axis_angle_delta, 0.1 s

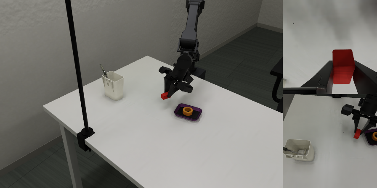R 336 78 66, 43 -20 -88, 41 91 -1, 16. Camera 1213 609 767, -65 -50 -57, -61 79 0

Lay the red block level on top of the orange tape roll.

position: -0.5 6.4 0.0; rotation: 0.11 -0.10 0.99 4.0; gripper: 0.0
